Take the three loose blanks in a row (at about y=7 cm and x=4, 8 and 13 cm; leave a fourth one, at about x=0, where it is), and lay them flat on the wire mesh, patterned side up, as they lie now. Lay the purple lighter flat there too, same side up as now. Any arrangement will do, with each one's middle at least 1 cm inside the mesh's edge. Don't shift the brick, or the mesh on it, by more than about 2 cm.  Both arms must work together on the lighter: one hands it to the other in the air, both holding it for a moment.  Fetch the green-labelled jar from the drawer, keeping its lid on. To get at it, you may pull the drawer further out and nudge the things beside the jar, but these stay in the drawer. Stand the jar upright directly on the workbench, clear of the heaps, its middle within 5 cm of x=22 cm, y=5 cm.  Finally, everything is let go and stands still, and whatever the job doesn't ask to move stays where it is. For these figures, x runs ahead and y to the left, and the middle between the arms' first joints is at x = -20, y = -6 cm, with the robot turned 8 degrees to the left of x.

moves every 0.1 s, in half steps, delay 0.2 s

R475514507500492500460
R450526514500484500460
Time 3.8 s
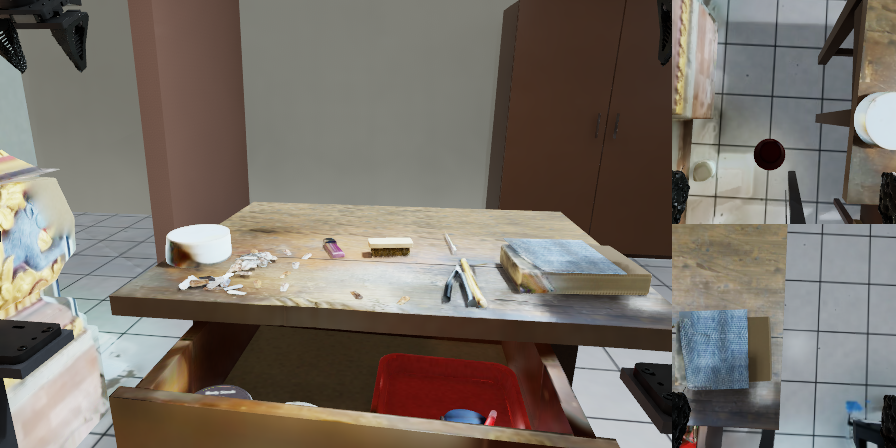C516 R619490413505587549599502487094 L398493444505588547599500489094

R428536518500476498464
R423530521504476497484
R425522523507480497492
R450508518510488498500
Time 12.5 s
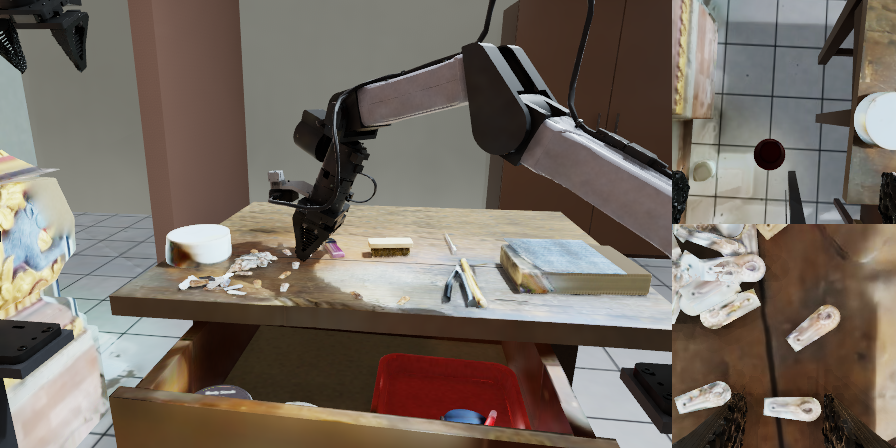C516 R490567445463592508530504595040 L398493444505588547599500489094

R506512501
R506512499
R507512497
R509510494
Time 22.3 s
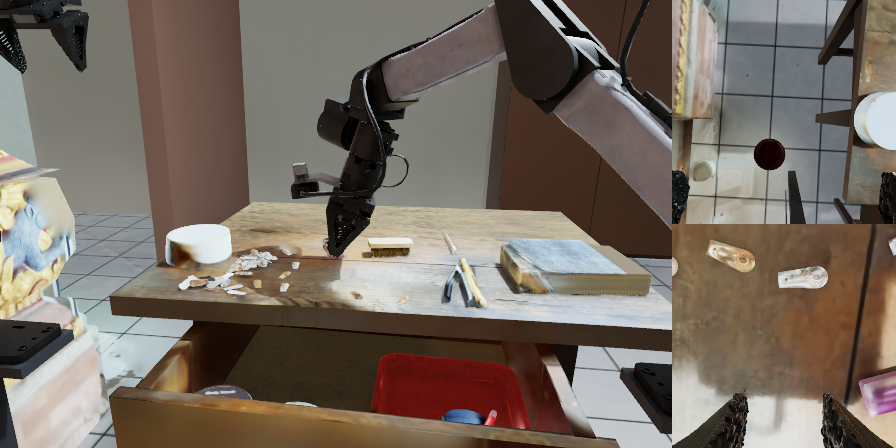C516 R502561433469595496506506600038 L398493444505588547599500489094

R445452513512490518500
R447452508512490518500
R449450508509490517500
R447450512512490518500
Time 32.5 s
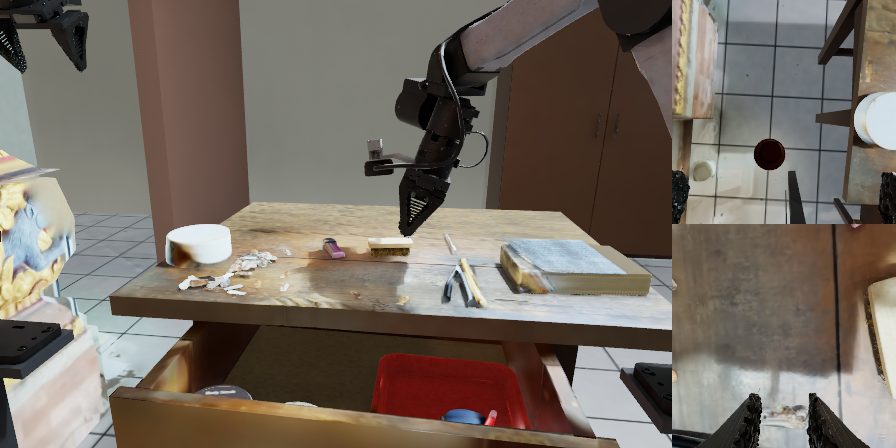C516 R534552430467594498526512596025 L398493444505588547599500489094

R581432527525512512490
R561428533525510512490
R561430531525508512490
R564432528525508512490
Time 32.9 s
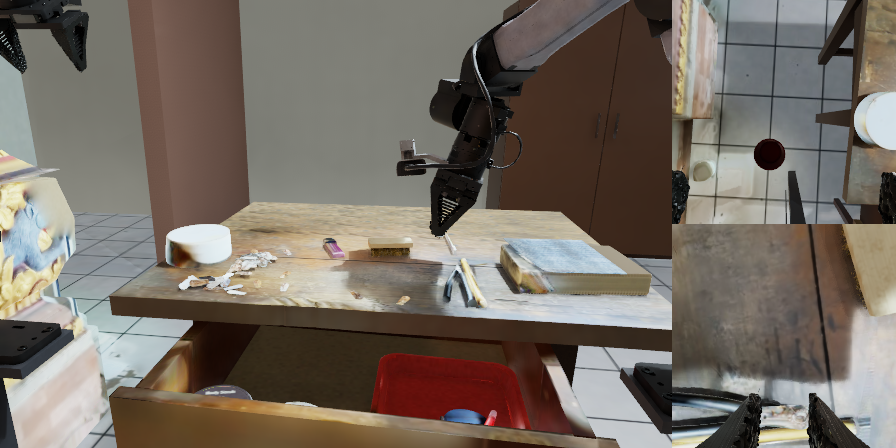C516 R546552430467594501534511593025 L398493444505588547599500489094

R580438523524510510490
R566434526524508510490
R562434527524508510490
R564436524524506510490
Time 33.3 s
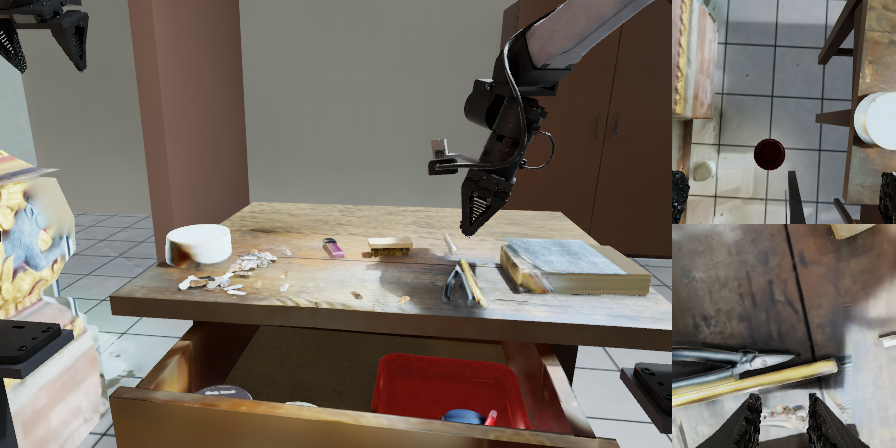C516 R558552431467594504541510591025 L398493444505588547599500489094

R579442519522508510490
R565440522524508510490
R563440522524506508490
R565440522524506508490
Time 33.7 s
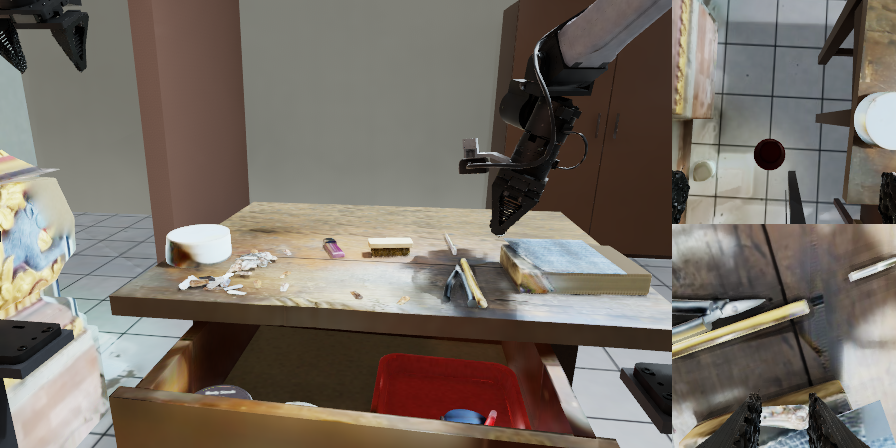C516 R570552431467594507548510587025 L398493444505588547599500489094

R561440521524506508490
R567454520523508506490
R561464519523508506490
R548478519523506506490
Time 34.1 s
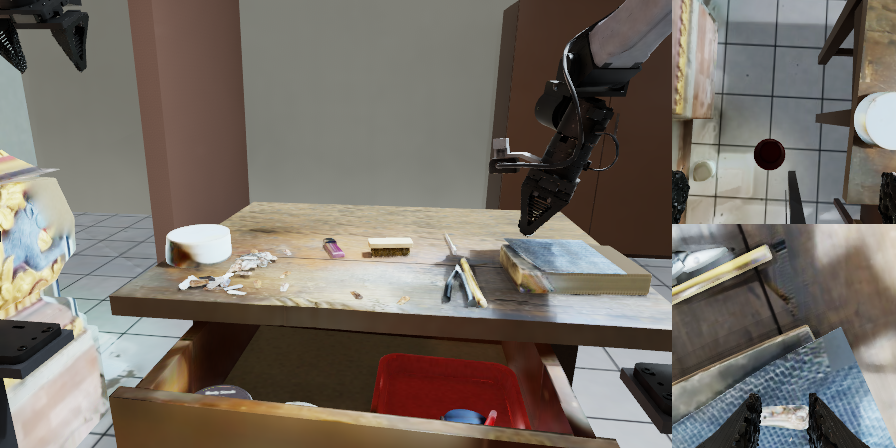C516 R580553431467594510553510584025 L398493444505588547599500489094

R541486525523506506490
R526484528525502503490
R514482532525498503490
R506484533523498504490
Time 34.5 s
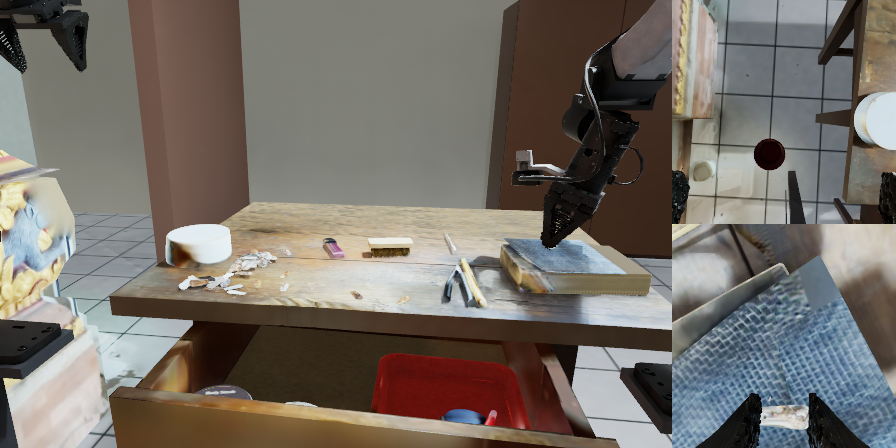C516 R587558429467594511557510581025 L398493444505588547599500489094

R508494529521498502490
R511494524518498501490
R512492520514498499490
R513492516512500498515
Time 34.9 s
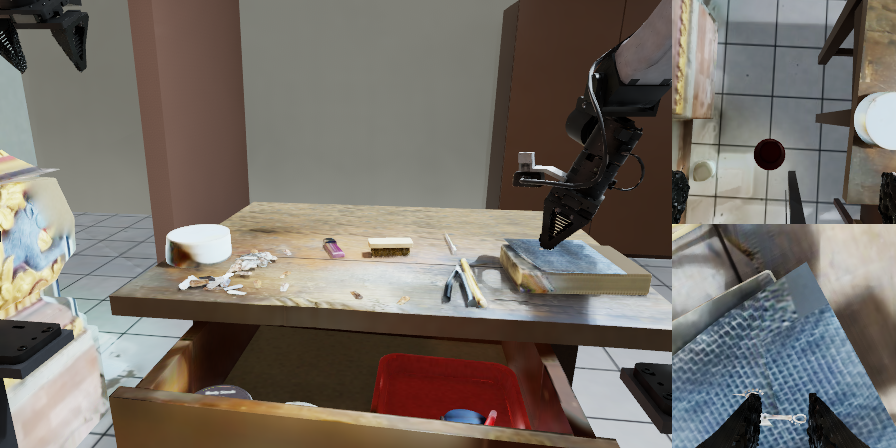C516 R586558431465592516556508582025 L398493444505588547599500489094

R515492513509500496515
R516492511509500496511
R518494511509500494500
R518494511509500494500
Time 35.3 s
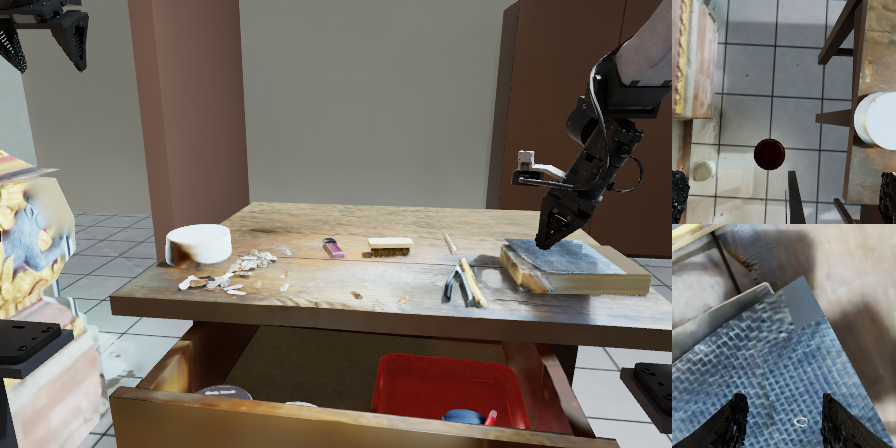C516 R585558432463591517556507583038 L398493444505588547599500489094

R518494511509500494500
R518468511507500495500
R518442511507500495500
R508424511509500494500
R498408513509500494500
R478408512511498496500
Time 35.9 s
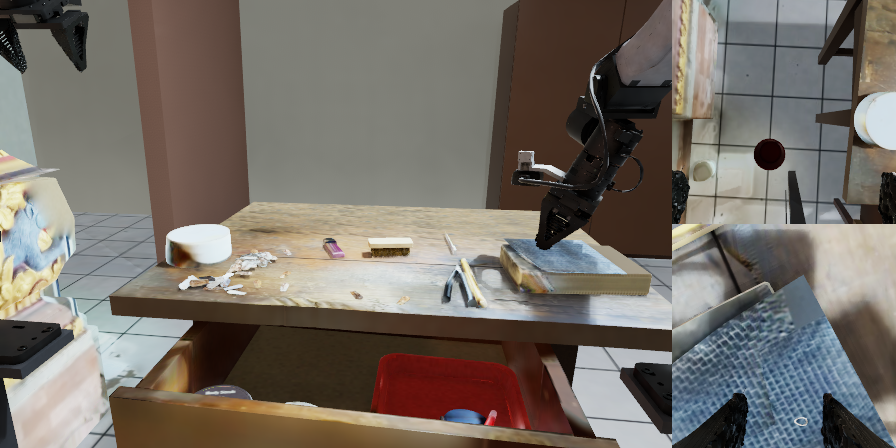C516 R585557432464592516556508583039 L398493444505588547599500489094

R457412510513496495500
R436424504513494495500
R426430506516496497500
R433434513516498499500
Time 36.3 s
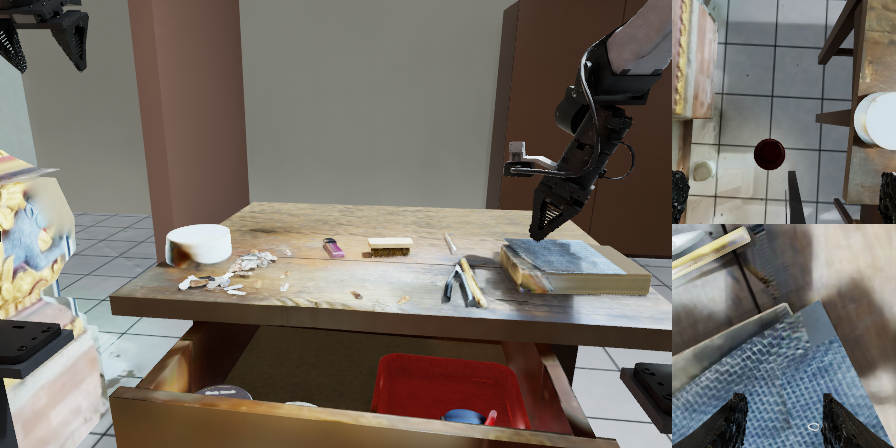C516 R579554431464593512552509585039 L398493444505588547599500489094

R432434517518500499500
R429434522520502500500
R421436525522500500500
R416436530523500502500
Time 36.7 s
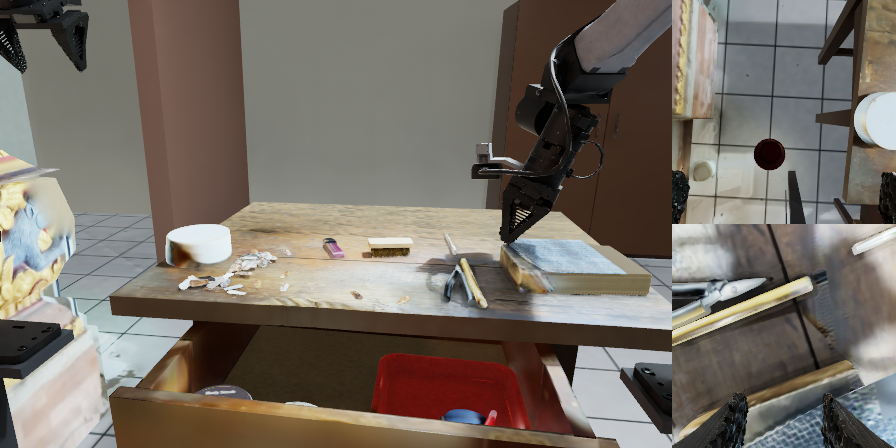C516 R566554427466594508548511587039 L398493444505588547599500489094

R413438537523500502500
R412442539523502504500
R411452537521502504500
R411456533519502504500
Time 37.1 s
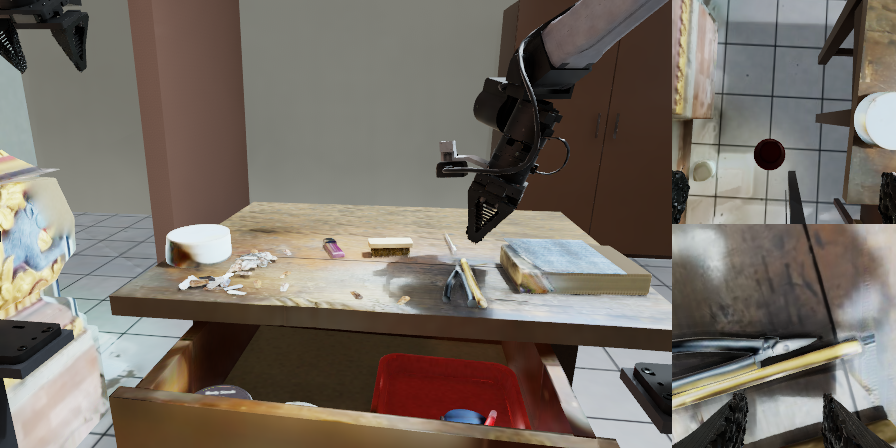C516 R552552425466594507544509590039 L398493444505588547599500489094

R409454536519500504500
R406450538519500504500
R403448537520500506500
R405450535518500507500
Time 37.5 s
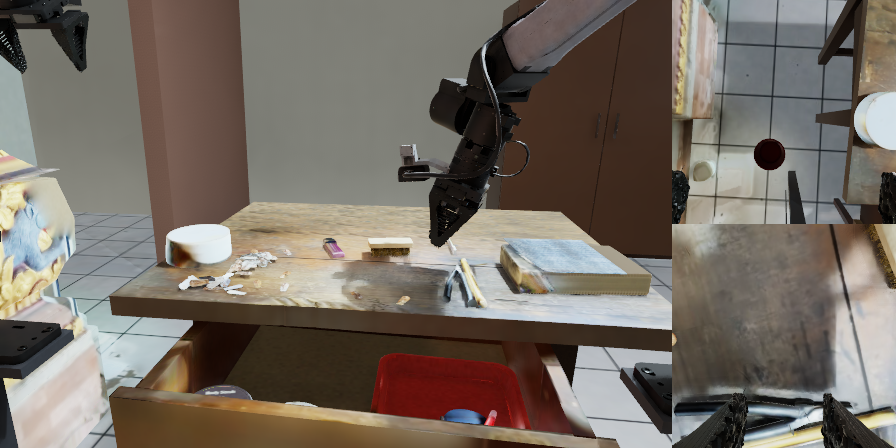C516 R538554424468594506540508591039 L398493444505588547599500489094

R406452530518500507500
R406454528516500507500
R405456524515500505500
R405460524513500506500
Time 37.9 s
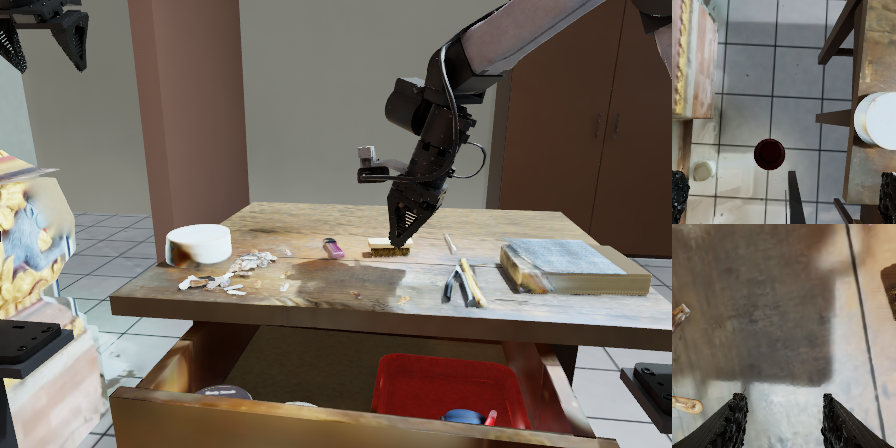C516 R523555424467594506536507593039 L398493444505588547599500489094

R408464522513500506500
R410466519511498506500
R418468516511498504500
R424468517511500504500
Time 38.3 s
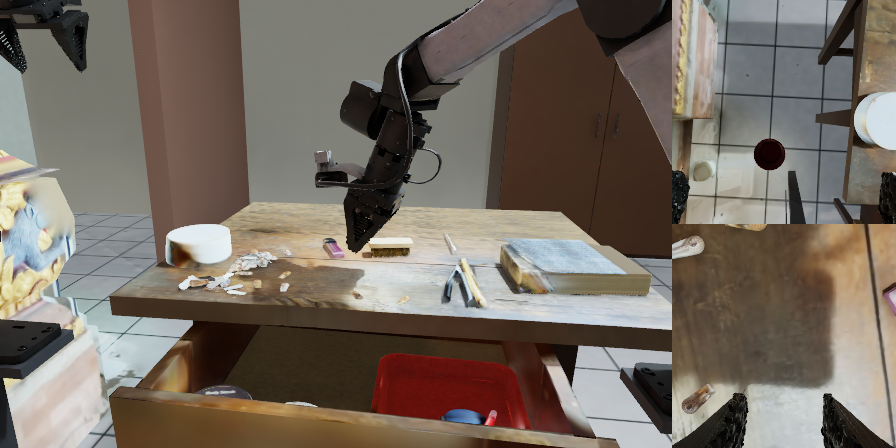C516 R508557423466594506533506594039 L398493444505588547599500489094

R438466516511500504500
R448464518509502504500
R463458521509502504500
R468456522511502504500
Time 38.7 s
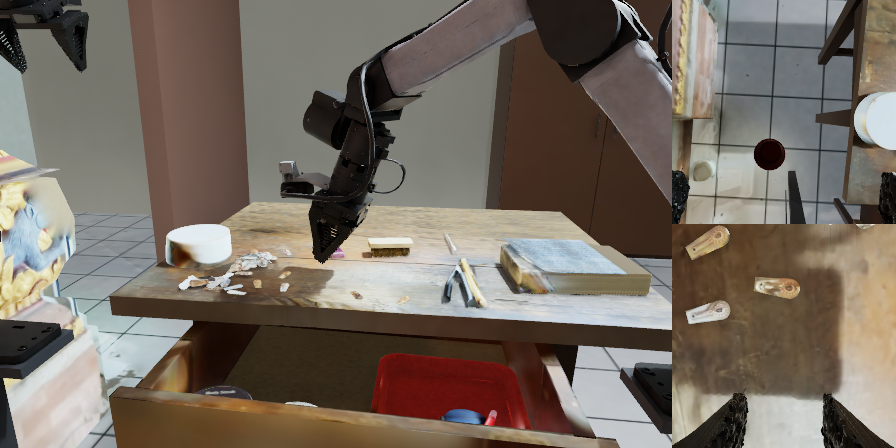C516 R497560422467594505530505595039 L398493444505588547599500489094

R471456520511502504500
R471456518511502506500
R473458517509502506500
R475458519509502506500
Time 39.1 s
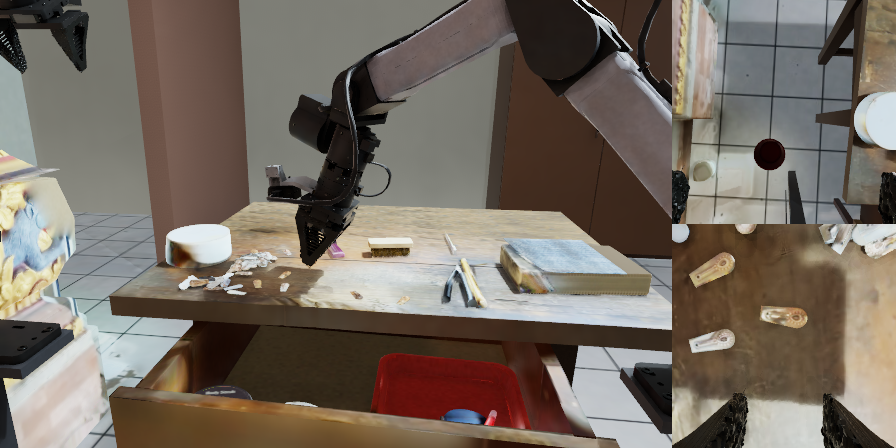C516 R493561422467594505529505596039 L398493444505588547599500489094

R474456521509502506500
R473454519511502506500
R477452519511502506500
R483450519511502506500
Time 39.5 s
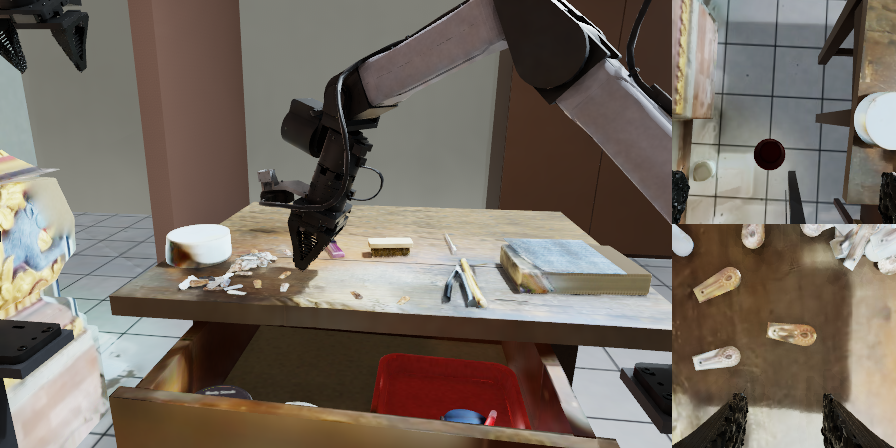C516 R491562422467594505529505596039 L398493444505588547599500489094

R488450521509502506500
R490450524509502506500
R490450524509502506500
R490450522509502506500
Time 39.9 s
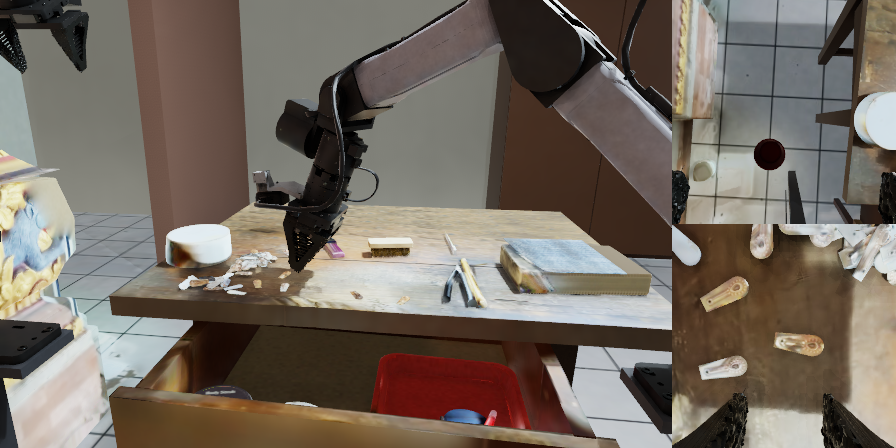C516 R490562422467594505528505596039 L398493444505588547599500489094

R494456520509502506500
R499470515507502505500
R502478510505502503500
R501478506
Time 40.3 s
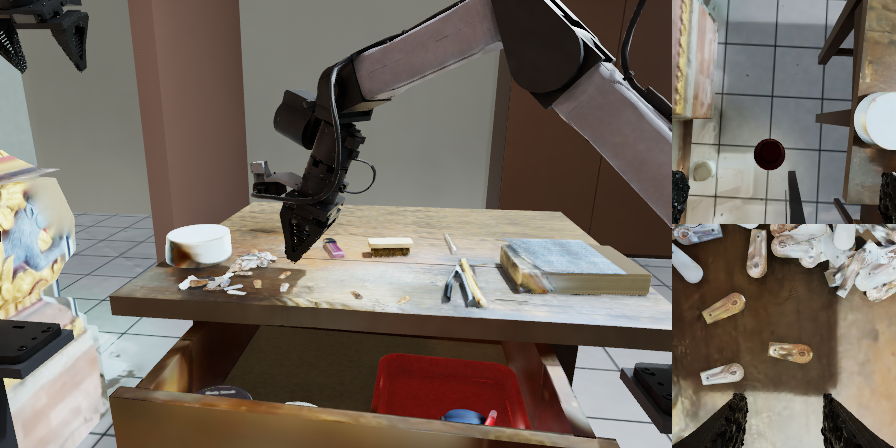C516 R488559423466594507528503596039 L398493444505588547599500489094

R499480504
R499480504
R498480502
R498480502
R498482502
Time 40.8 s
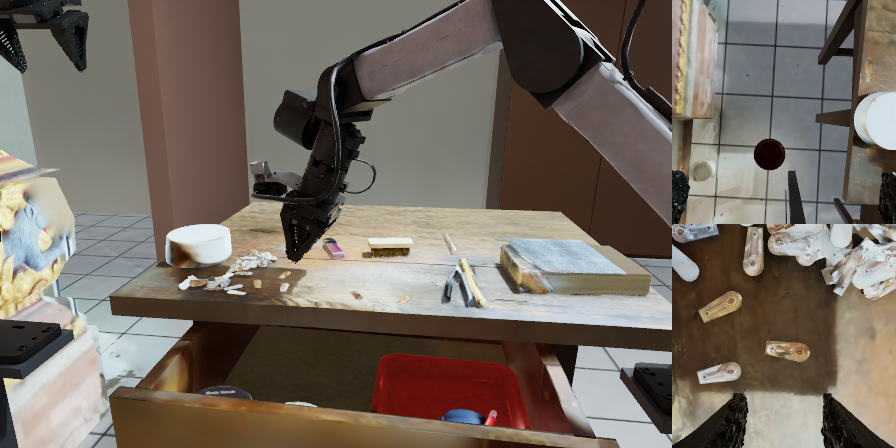C516 R489559423467594507528503596039 L398493444505588547599500489094

R500490502
hold
R502506500
R500506500
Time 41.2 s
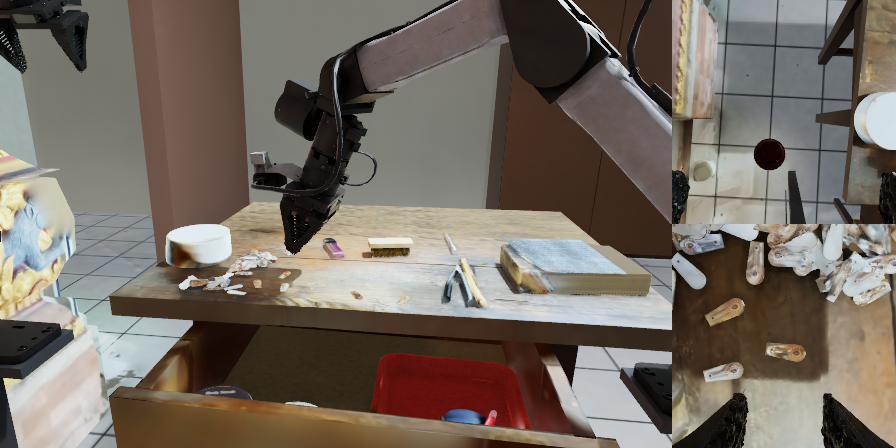C516 R488556424465593509528502596039 L398493444505588547599500489094

R500506500
R500506500
R500506500
R500506500
R500506500
R500506500
R500504500
R491522504500510498500
R481536506500516498500
R479536506500516500500
R475548509500516500500
R471556506500514500500
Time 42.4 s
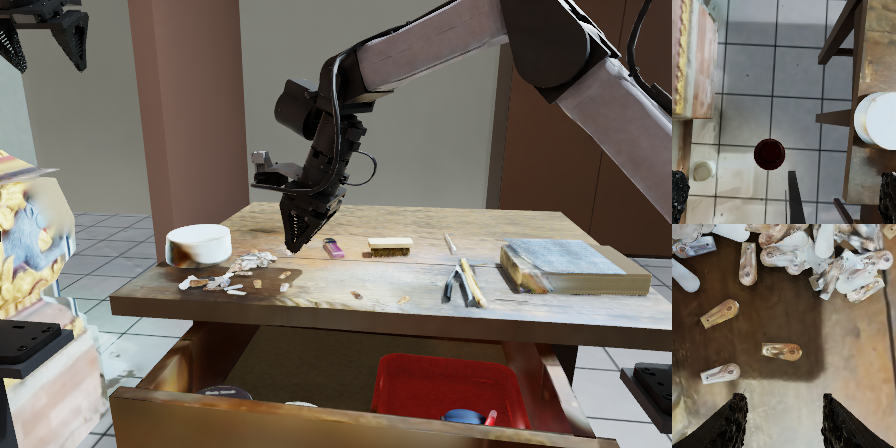C516 R488556425466593510534502594039 L398493444505588547599500489094

R468554504502512500500
R468552502502506500500
R470544502
R472540503
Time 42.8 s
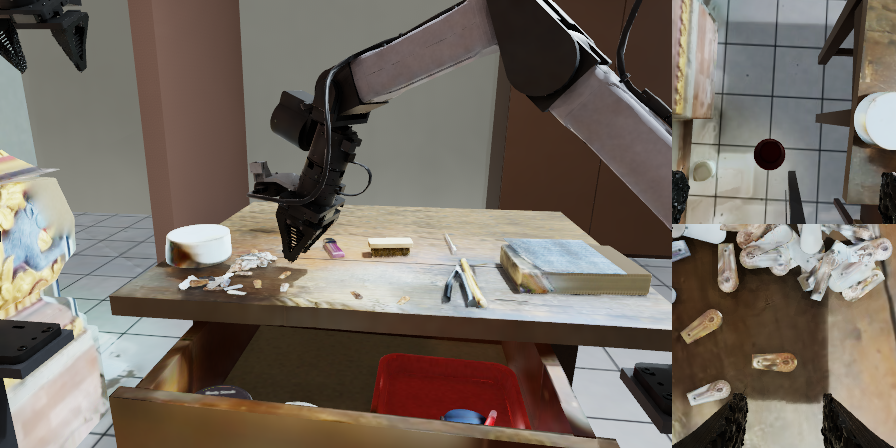C516 R487561425468594511541503591039 L398493444505588547599500489094

R476538503
R478538500
R478540500
R479542498
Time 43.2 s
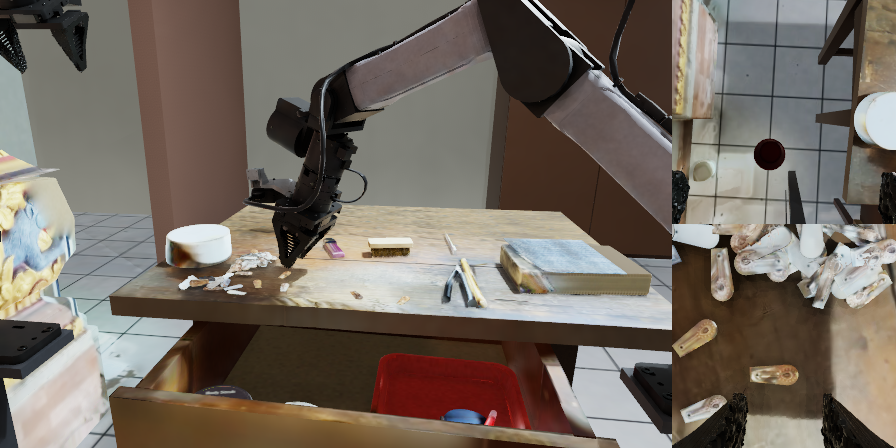C516 R486563426467594512542503591039 L398493444505588547599500489094

R481544497
R483542497
R485542495
R485542495
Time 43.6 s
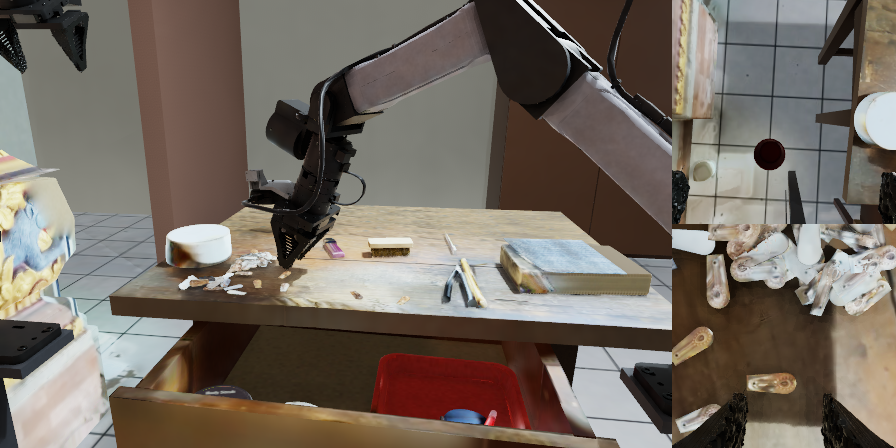C516 R485563427466593513542503591039 L398493444505588547599500489094

R486542492
R486542492
R486540492
R490534492
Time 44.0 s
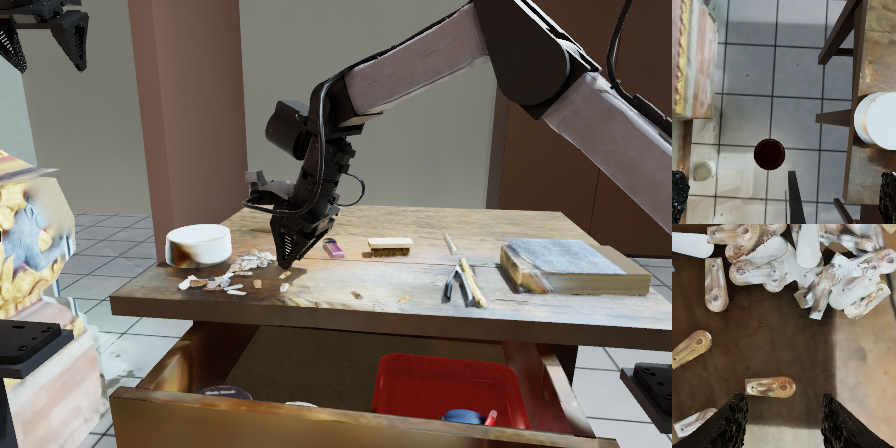C516 R485564427466593513542502591039 L398493444505588547599500489094

R493520495
R498510498
R502508500
R506508499
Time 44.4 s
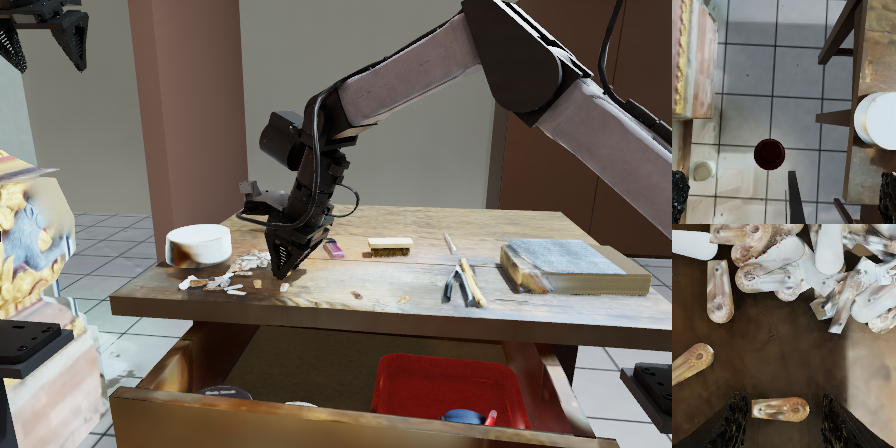C516 R483567426466593513540502591039 L398493444505588547599500489094

R506508497
R506508497
R506508497
R506508497
R506508497
R506508497
R506508497
R506508497498502498481
R506508497498502498481
R506508497498502498490
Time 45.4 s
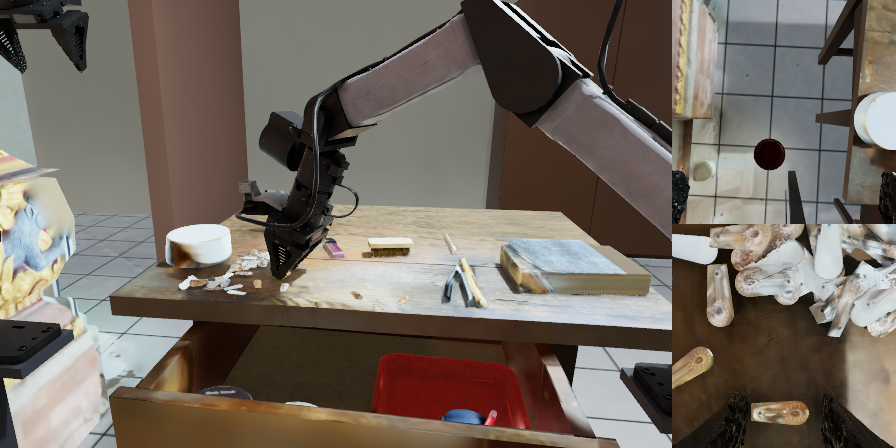C516 R483567426465593514541502591031 L398493444505588547599500489094

R507508497499500496495
R507508497499500496495
R507508497497500496495
R507508497497500496505
R507508497
R507508497
R507508497
R507506497
R507508497
R507508497
R507508497
R507508497
R507508497
R507508497
R507508497
R507508497
R515480493
R520452488
R534426487497500496490 L512506500501508504460
R546400487 L522510500499514506460
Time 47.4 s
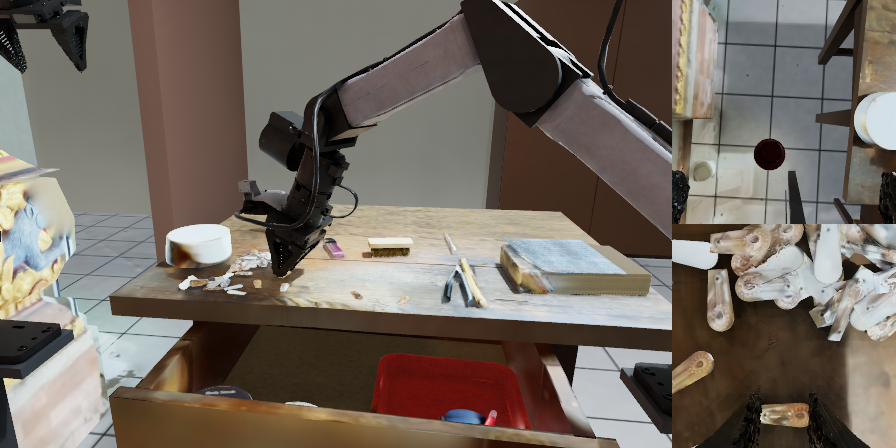C516 R482567426465593514541502591025 L398493444505588547599500489094

R546392487 L525512501499516506463
R553376500505502503490 L531516502502522512483
R560366515508502509490 L537520503503528516492
R563372521510502510490 L539518503503528516500
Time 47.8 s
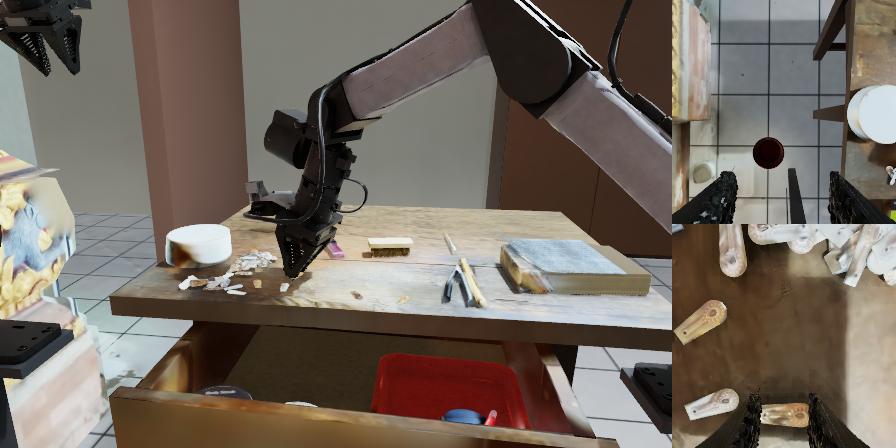C516 R488564422471595509541504591025 L402495444508589545598500482039

R570378523510502510490 L535512503507528517500
R573390521510500510490 L531510504507528517500
R579396517508498511490 L535512503508530519500
R556404516510498512490 L523506504509522515500
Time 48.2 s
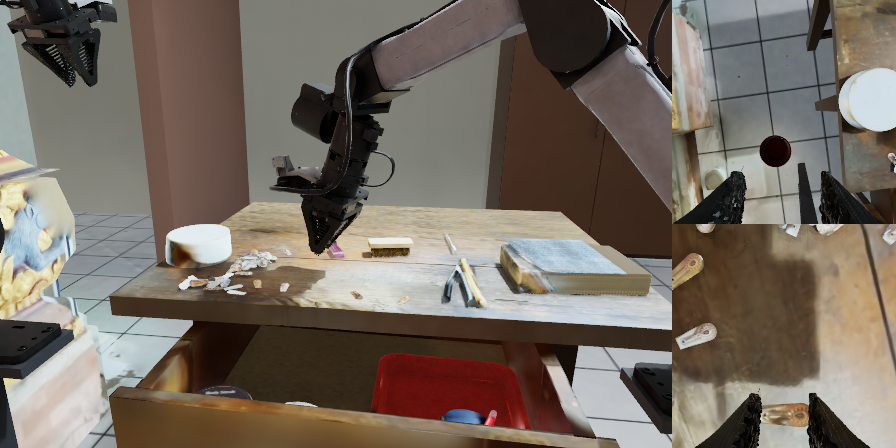C516 R500556425472595511546503589025 L410500444510590542594505467039

R558408513510496512490 L523508504507522515500
R562414506509496513490 L525510503507524515500
R574418506509496513490 L535512503507530517500
R555418510509496515490 L525510503507524515500
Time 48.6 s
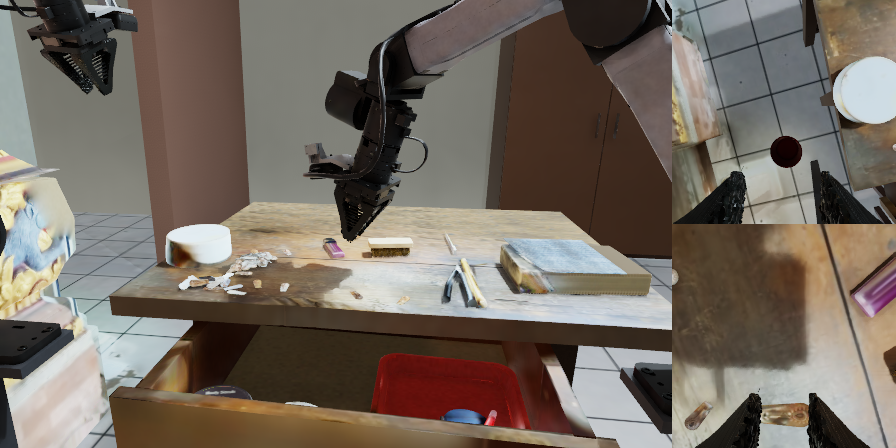C516 R512553426474596512548502588025 L416502444510590542589511456039

R553420512511496516490 L523510506507522515500
R555428510512494518490 L528514507507524515500
R569434507511494516490 L536520505505528517500
R548430515514494518490 L525516505505522513500
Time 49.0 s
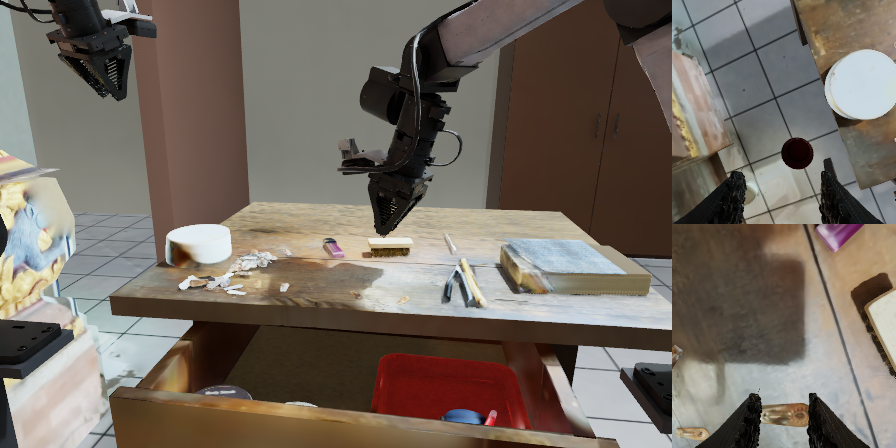C516 R525552426476596510550503587025 L421504443511590542582516445039

R543428520516494519490 L524518510503522516500
R546430518516492519490 L529522511503524516500
R562436515516494519490 L539528511501530518500
R548434519516494517490 L528524509501524516500
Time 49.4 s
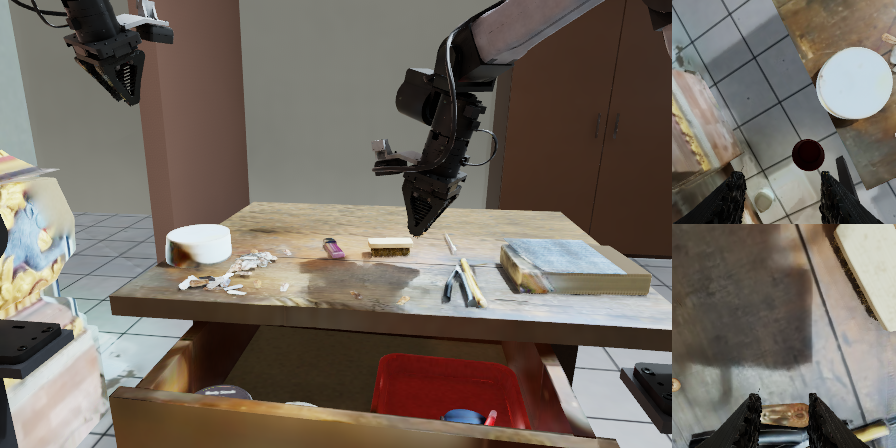C516 R537552426476597510551504586025 L427505443511590541573521435039

R547434520518494517490 L527524511501522516500
R546436518518492517490 L528524509503524516500
R561440511516492517490 L538528509501528518500
R548438515518494517490 L528526509501524516500
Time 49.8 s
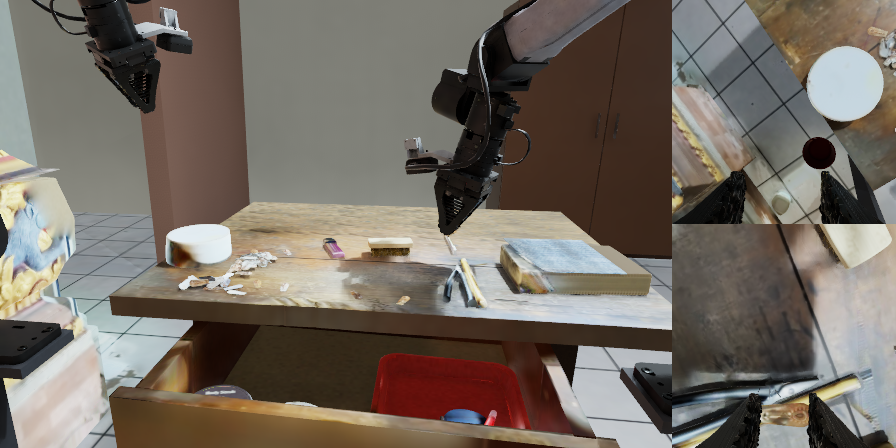C516 R548551427475596510553505585025 L432508443512591540563524426039

R548438517519492515490 L528526509501524516500
R552440515517492515490 L531524510503526516500
R564444514517492515490 L538526509503530518500
R552444515517494513490 L528524509503524516500
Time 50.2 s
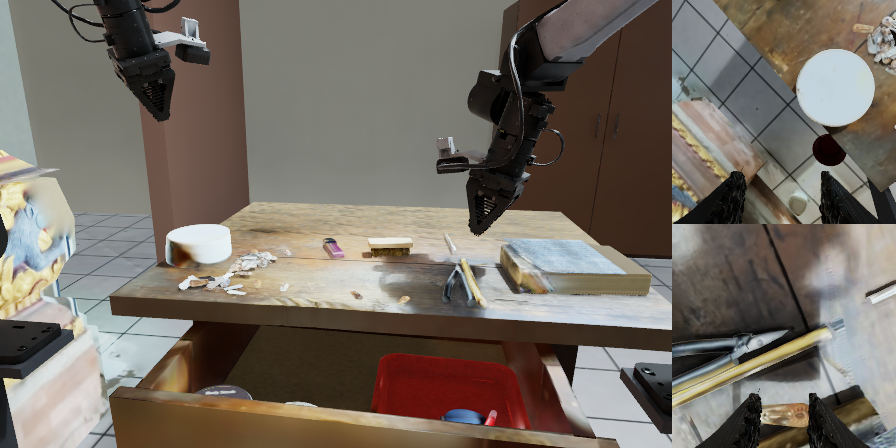C516 R559551428474596511555505584025 L438511443512592538552527419039

R551444511516492511490 L528526509503522516500
R552446508516490511490 L530524508503524516500
R567446508514492511490 L538530507501530518500
R554446506514494511490 L530526508501524516500
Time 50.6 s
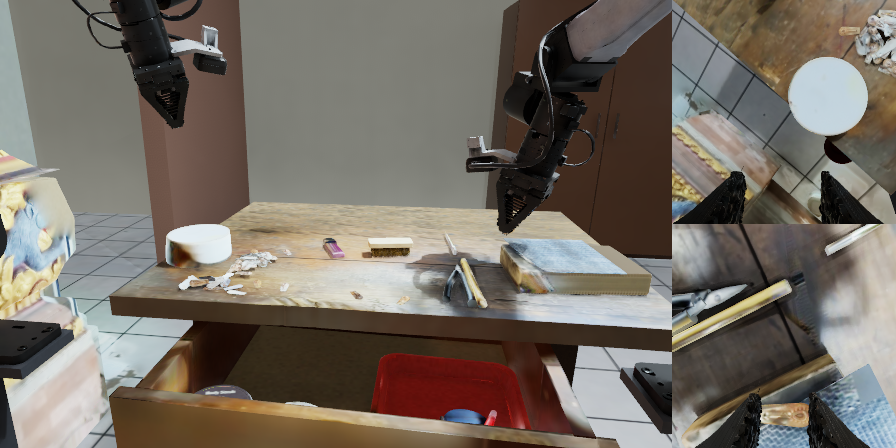C516 R571551430473595513556505583025 L443514443512592537540530413039

R551448502514492510490 L534524510503526518500
R553450498512490510490 L541522511503532518500
R546450497512490510490 L543520510505530515500
R551462498512494510490 L551520513505536517500
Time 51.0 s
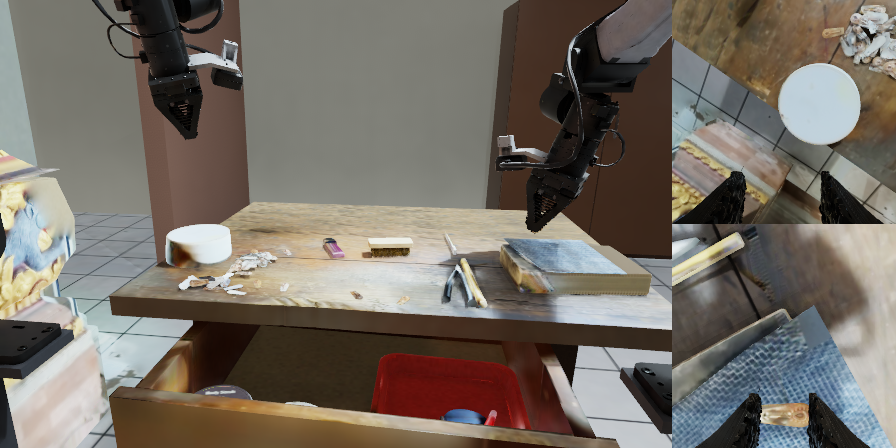C516 R583551432473595515558504582025 L449519442510594534525531408039

R542474498512492510490 L558516515508540519500
R532490498510492508490 L569518517508546521500
R527500503512492508490 L572522517506550521500
R510504510512492508490 L570524517506550523500
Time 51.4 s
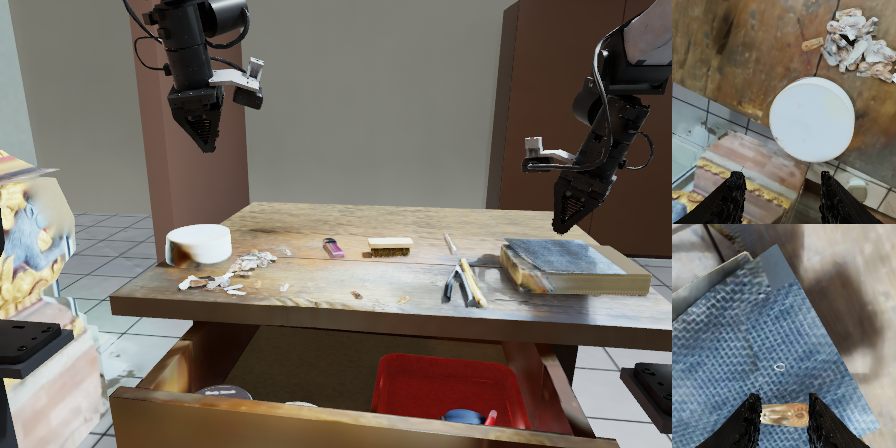C516 R593553431472595515559505580025 L458524442508595531504531405039

R501506514514492508490 L570524515506550523500
R496504519514492508490 L570524513506552523500
R494500520516494509490 L569526511506552523500
R494492522514494508490 L569526511505552524500
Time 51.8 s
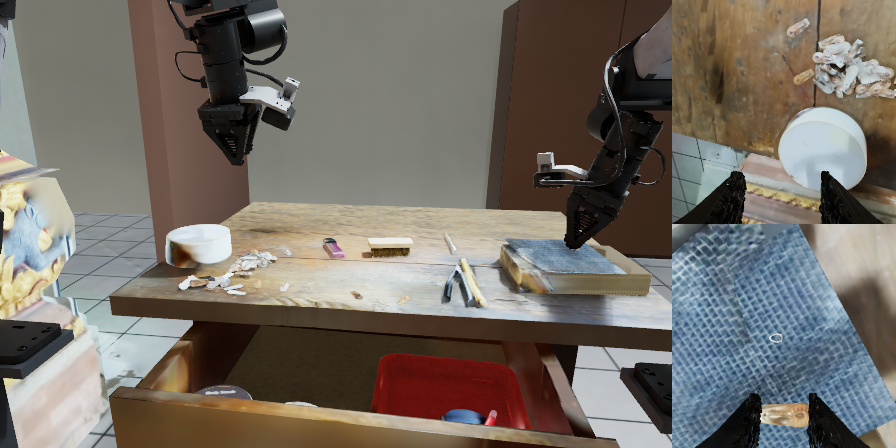C516 R595558429472595513558506581025 L469529442507595530478530407039

R495492515512496508490 L569528511505552524500
R496492511509496504515 L567530510505552526500
R498492509507496505515 L560534505503552528500
R500492508507496505511 L556538504502552530500
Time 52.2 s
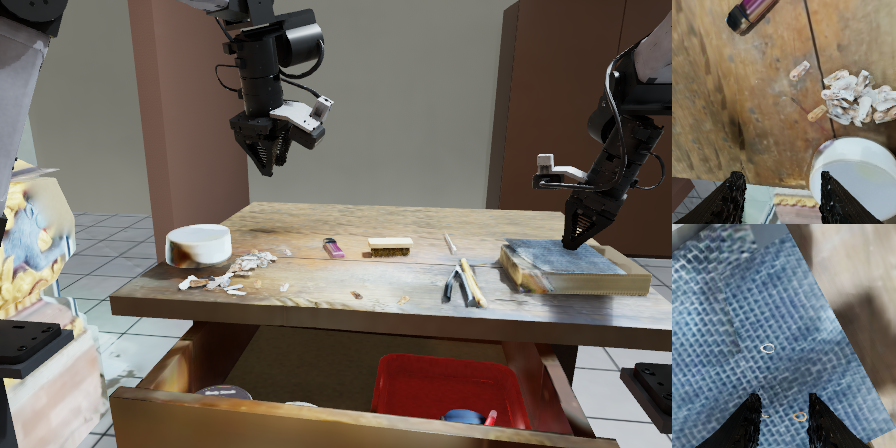C516 R594558431470594516558504581028 L481533444507595530453529417039

R501492506507496503500 L551542502502552530500
R501470506507496503500 L543548500500552533500
R501450506504496501500 L538552497501554535500
R496426503 L534556496499554535500
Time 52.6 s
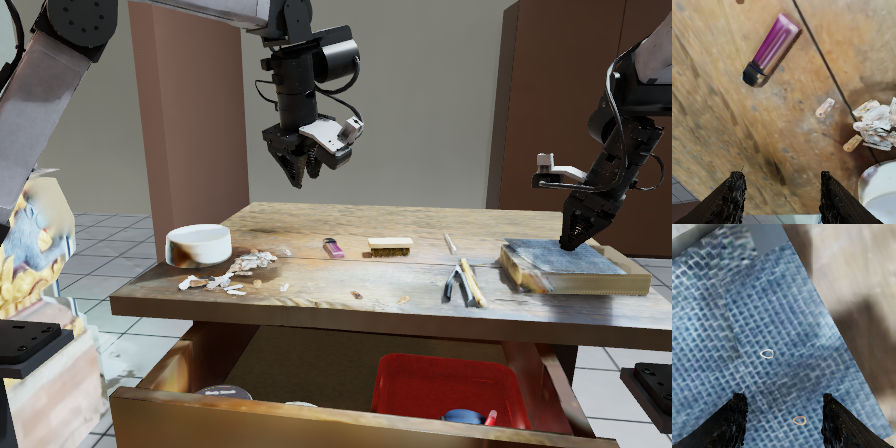C516 R594558431469594517557504582039 L493539445506595530432526432039

R493404503 L530560496499552535500
R493410503506500501500 L511546496499540529500
R487408494506500501500 L503542495499534527500
R481410487506500501500 L499536496501530524500
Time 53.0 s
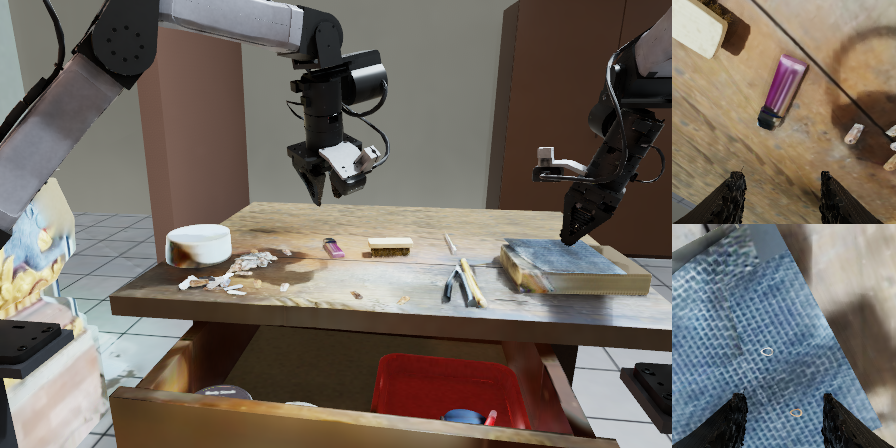C516 R594554432469594516557505582039 L500547445503596529415518450039

R479410488508500500500 L504536497500528522500
R476412490508500500500 L503540495500526522500
R480422494508500500500 L499530496499520518500
R483428495508502500500 L498524498499516516500
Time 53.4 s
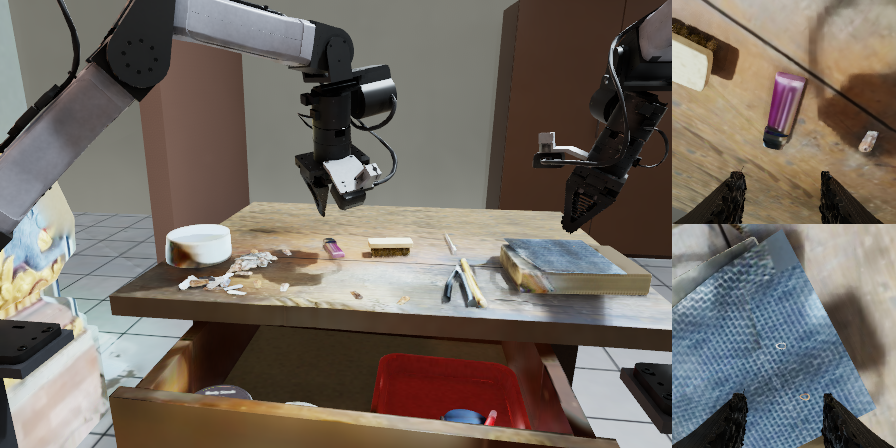C516 R593549429468594516556505583039 L502551445501596529409513461039

R483432495508502500500 L498520498501514514500
R480430494508502500500 L496520499501512514500
R480430494510500500500 L495524497499512516500
R483428495510500500500 L495528497499512516500
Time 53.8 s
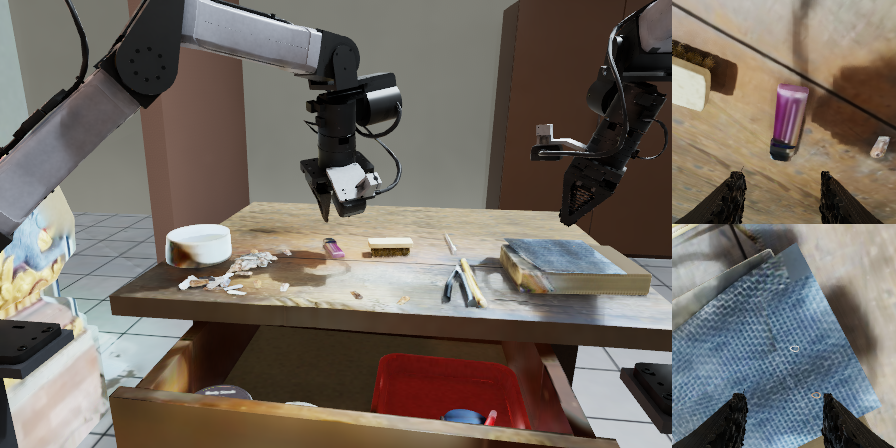C516 R591547428468594515556506583039 L503552445501596530407511466039

R483430497510502500500 L495528497499512516500
R487434498510502500500 L489524494499510516500
R490438500510502500500 L489518494501508514500
R492442502510502498500 L489514494500506512500
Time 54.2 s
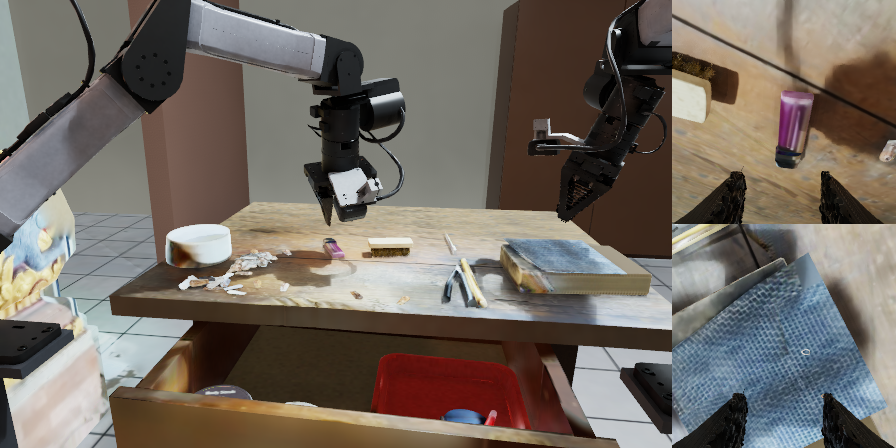C516 R589545427468594515556506583039 L504554445500596530405509470039

R492442502510502498500 L489514494500504512500
R493442503510500500500 L489514494500504512500
R494450503510500500500 L487514496500504512500
R496470499 L489514496498504511500
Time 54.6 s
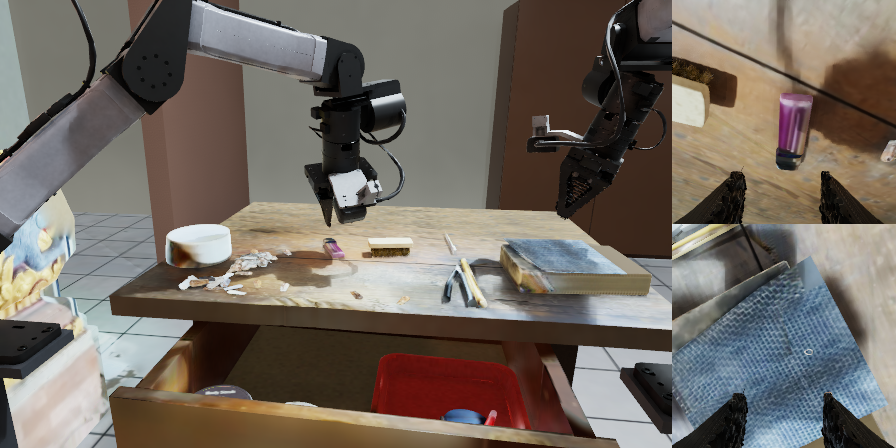C516 R589541427468593517556504583039 L504554445500595530405509471039

R497492494 L489512496498502509500
R497502496 L491506498497500507500
L494498499
R500504502 L498496498
